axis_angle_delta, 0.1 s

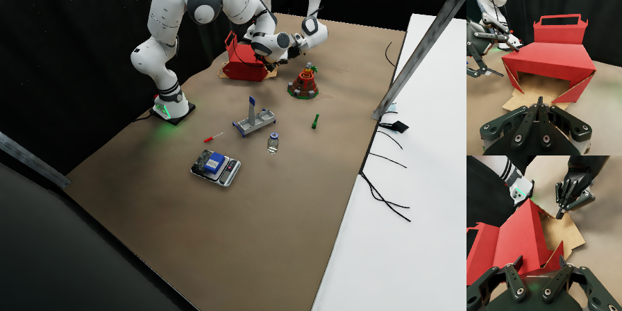R 262 16 103, -53 47 -70, 82 6 -57, 86. L 291 154 55, -70 -51 -50, -59 81 0, 0. Camera 811 -1087 771, -37 48 -80, 84 54 -6

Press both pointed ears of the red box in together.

right position: 0.3 -0.4 -0.3; rotation: -0.36 -0.76 -0.54 4.6; gripper: 8.6
left position: 0.0 0.0 0.0; rotation: -0.46 0.83 -0.32 0.1; gripper: 0.0
